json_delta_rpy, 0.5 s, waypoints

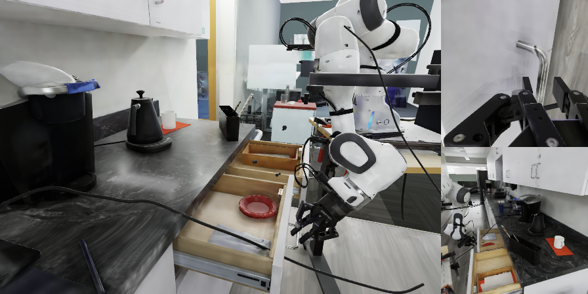R 363 476 58, 65 2 -76, -74 20 -64, 30. Camera 562 1082 553, 5 -94 -34, -100 -5 0

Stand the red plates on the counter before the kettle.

{"arm": {"position": {"x": -18.8, "y": -45.9, "z": 109.1}, "rotation": {"roll": 10.2, "pitch": -4.4, "yaw": -15.2}, "grip": 0.35}}
